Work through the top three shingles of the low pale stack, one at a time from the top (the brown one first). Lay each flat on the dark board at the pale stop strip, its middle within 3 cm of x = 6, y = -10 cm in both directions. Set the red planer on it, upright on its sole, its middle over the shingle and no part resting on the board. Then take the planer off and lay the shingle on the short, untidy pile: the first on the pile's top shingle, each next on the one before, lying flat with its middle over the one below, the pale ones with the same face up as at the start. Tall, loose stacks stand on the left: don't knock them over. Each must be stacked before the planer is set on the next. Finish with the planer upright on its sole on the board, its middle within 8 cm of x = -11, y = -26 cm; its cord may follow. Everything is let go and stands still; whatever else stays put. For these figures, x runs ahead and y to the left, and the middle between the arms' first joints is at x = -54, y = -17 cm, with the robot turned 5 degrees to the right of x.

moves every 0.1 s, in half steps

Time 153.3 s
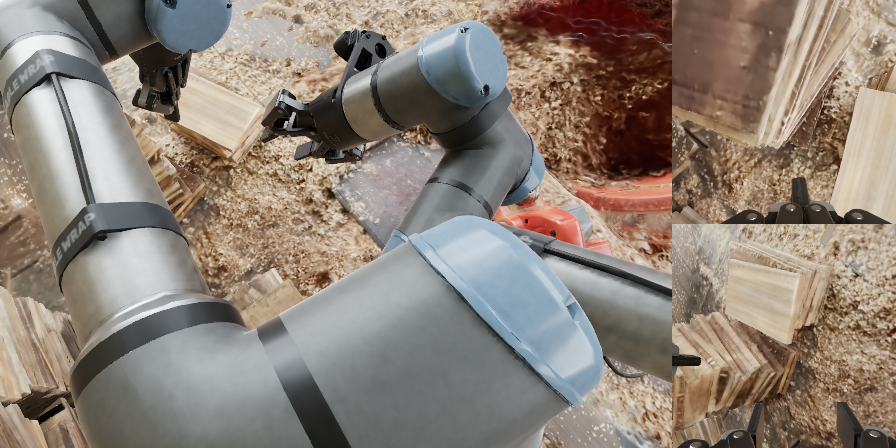C568 R475651341437576517575565485053 L435654354486598484526519595000

R479512524502510500500 L487512538498510498500
R477514524502508500500 L487514538498508498500
R475516524502506500500 L484516540498510498500
R473516525502506500500 L482518541498510498500
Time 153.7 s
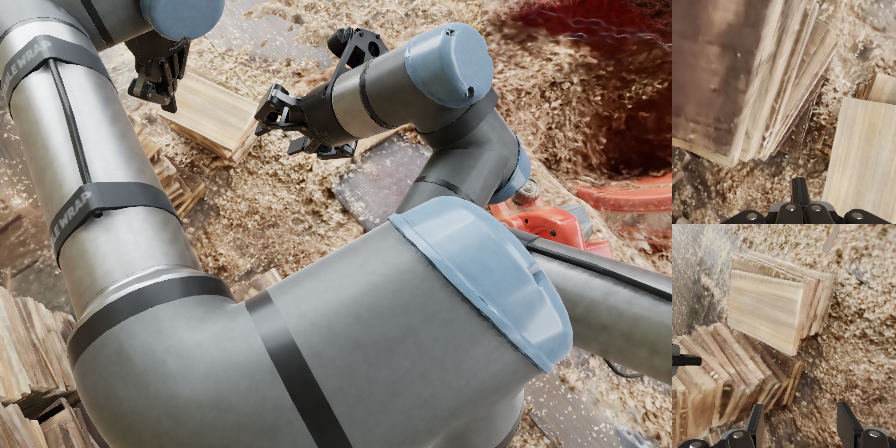C568 R472652344438576520574565483053 L433655358486598484529520594000

R473518525502506500500 L482518541498510498500
R472518527500506500500 L482518541496510497500
R472518527500506502500 L482520543496510497500
R477516522 L485516536496508497500
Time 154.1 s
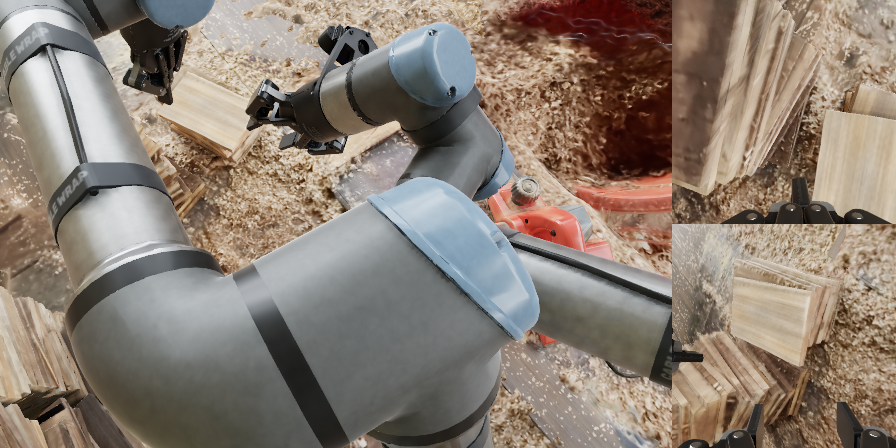C568 R469654348438575522573566481053 L431657364486598484534520592000

R475518522 L483518533496508497500
R475518522 L481520533497508495500
R473520523 L479522533497508495500
R471522523 L477524534497508495500
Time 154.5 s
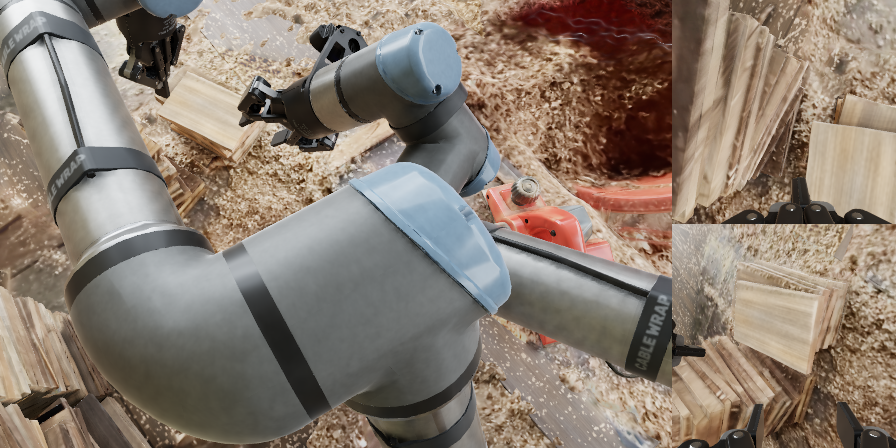C568 R466656350437575522572566480053 L428659368487598483537521590000

R469524525502500498500 L475524534497508495500
R469526523 L475524534497508495500
R471526523 L475524534496508497500
R474522519 L480522529498508498500
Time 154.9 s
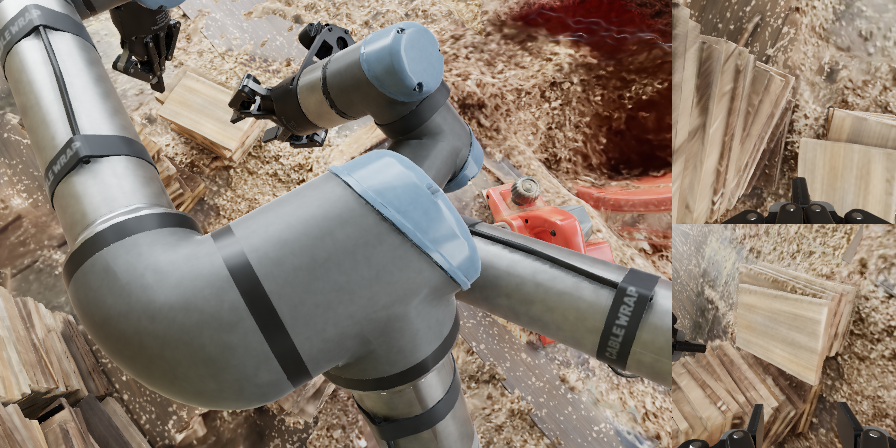C568 R462658353438575523572566481053 L425661372488598482541521589000

R476522518 L481522527498506498500
R479522516 L483520523498506498500
R479522514 L484520521498506498500
R481520513500498500500 L486520522498506498500
